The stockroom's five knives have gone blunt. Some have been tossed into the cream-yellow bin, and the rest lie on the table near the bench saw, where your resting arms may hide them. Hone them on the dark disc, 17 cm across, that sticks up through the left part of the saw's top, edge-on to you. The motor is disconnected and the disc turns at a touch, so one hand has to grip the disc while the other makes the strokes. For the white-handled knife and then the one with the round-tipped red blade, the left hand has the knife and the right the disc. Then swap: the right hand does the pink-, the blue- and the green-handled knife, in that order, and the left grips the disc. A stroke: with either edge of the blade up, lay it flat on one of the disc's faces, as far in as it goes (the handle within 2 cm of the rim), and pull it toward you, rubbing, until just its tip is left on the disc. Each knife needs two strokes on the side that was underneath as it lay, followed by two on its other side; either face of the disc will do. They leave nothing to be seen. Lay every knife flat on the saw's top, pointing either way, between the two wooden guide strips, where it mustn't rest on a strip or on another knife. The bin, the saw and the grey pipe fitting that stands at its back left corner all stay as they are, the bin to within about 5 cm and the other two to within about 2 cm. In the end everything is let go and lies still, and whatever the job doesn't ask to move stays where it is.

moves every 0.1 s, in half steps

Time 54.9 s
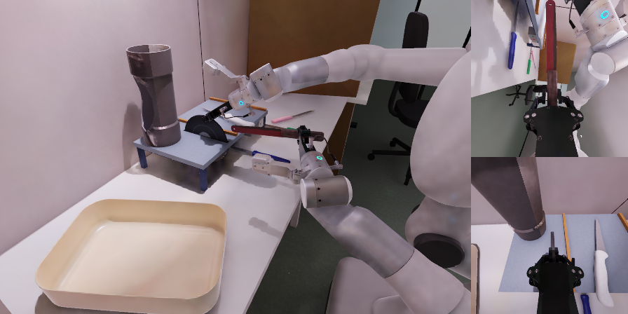C532 R472591457429558541550500587006e594545457 L543586419504506600488401507028e592610302

hold
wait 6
L475504514
L448510531
L433508540
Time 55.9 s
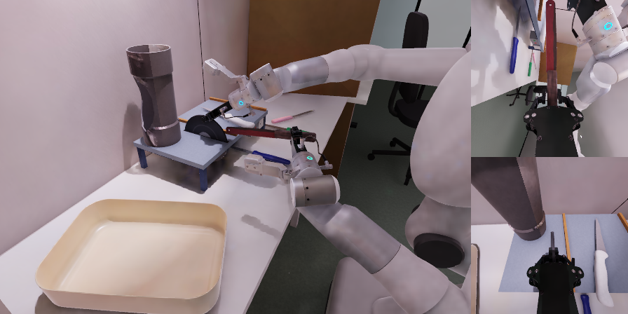C532 R472591457429558541550500587006e594545457 L537588422505507600487401507028e588610305

L456500526
L456498526
L447504533
L433504540
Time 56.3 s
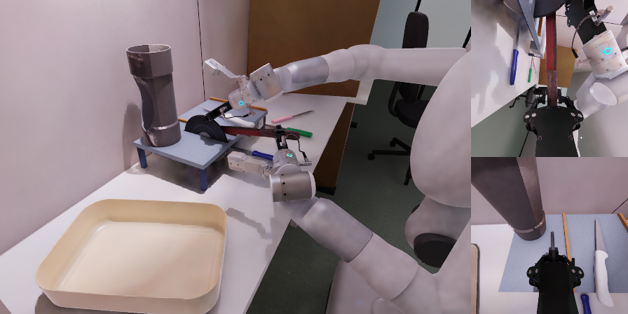C532 R472591457429558541550500587006e594545457 L527590428504507600487401507028e581609313

L458500526e478498542
L458498526e480496544
L445504533
L431504538
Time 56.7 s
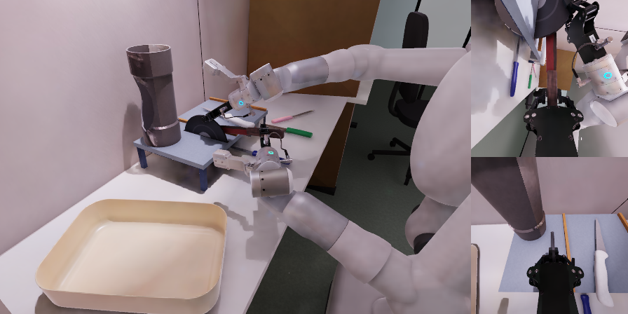C532 R472591457429558541550500587006e594545457 L517591434504507600487401507028e575607321

L456498526
L456498526
L447504533
L435504540
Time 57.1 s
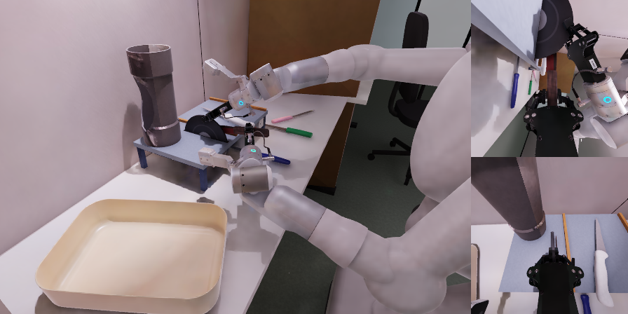C532 R472591457429558541550500587006e594545457 L507593439504507600487401507028e568604328

L458496528
L483492510500496502490
L496496498500494502490
L495498494500492500490
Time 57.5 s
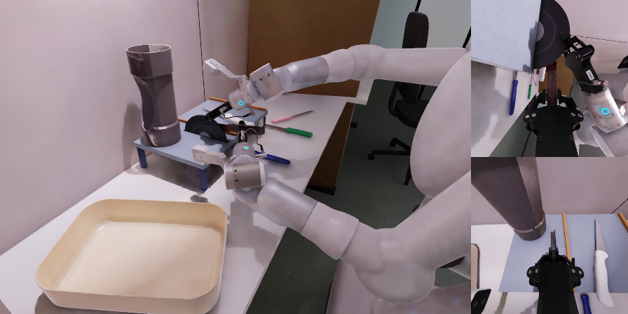C532 R472591457429558541550500587006e594545457 L504592441502507600488401507028e566602331

L494500495500492500490
L515498485498490500490
L534494475498488500490
L553494465500490500490
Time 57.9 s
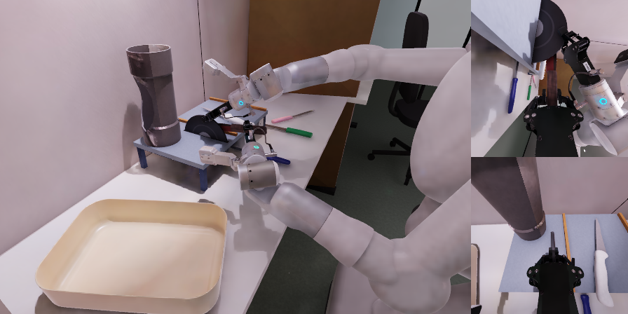C532 R472591457429558541550500587006e594545457 L508591438495507600488401507028e572606327

L559496461500492500490
L543498468
L543498468498496500490
L551494465498494500490e562522478
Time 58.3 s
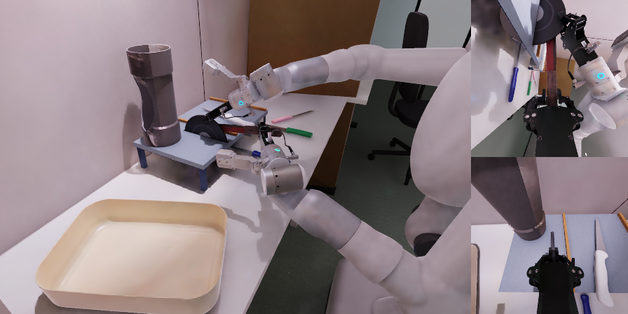C532 R472591457429558541550500587006e594545457 L519590432492508599488401507028e582611320

L546496470e559520487
L546494470500494498490
L553492465500492500490
L546496472
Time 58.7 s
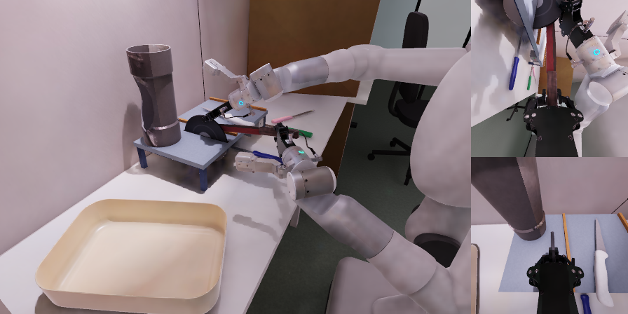C532 R472591457429558541550500587006e594545457 L529588426488508599488401507028e594613316

L538500475500494500490
L540496472498492500490
L519500490
Re500500500 Le501500494
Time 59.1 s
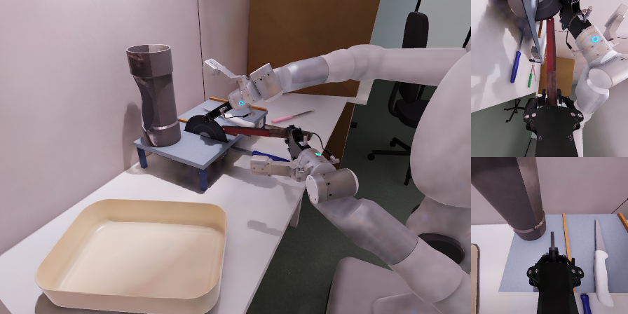C532 R472591457429558541550500587006e594545457 L535587423485509598488401507028e601614313

L489502513
L466504525
L443506535
L433504540
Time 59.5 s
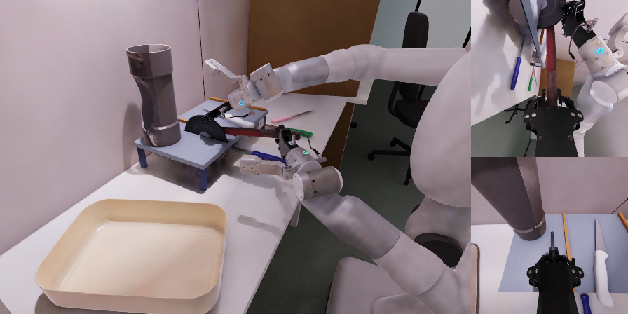C532 R472591457429558541550500587006e594545457 L527590428485510598487401508028e595614317

L456500526
L456500526
L445504533
L433504540
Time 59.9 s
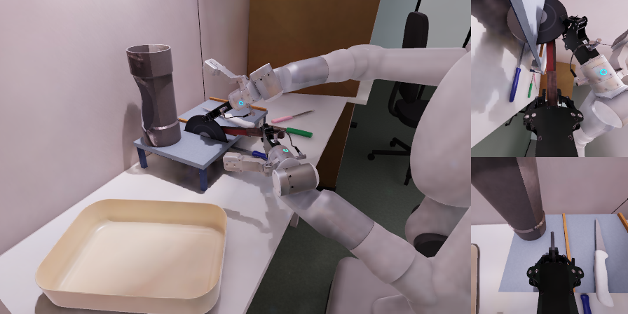C532 R472591457429558541550500587006e594545457 L517591433485509598487401508028e586612323

L458498528
L458500528
L447504533
L433504538
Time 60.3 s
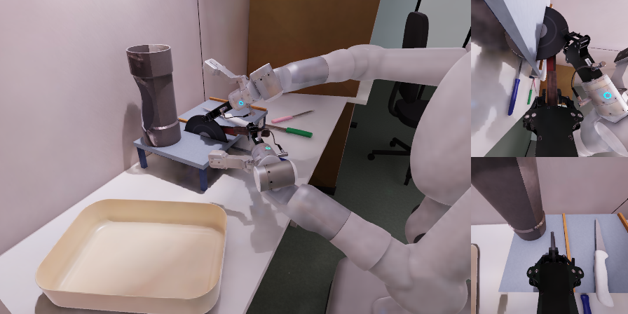C532 R472591457429558541550500587006e594545457 L507593439485509598487401507028e579609328

L456498526
L481494510
L494496501500496502490e493498489
L496498496e497500484
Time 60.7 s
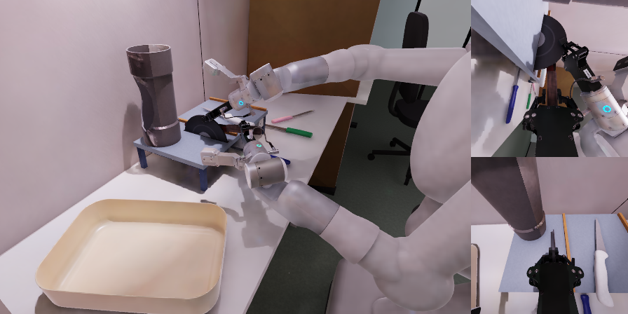C532 R472591457429558541550500587006e594545457 L504593441483509598488401507028e575608330

L495500494500494500490
L515498483500490500490
L534494475498488500490
L553494465498490500490
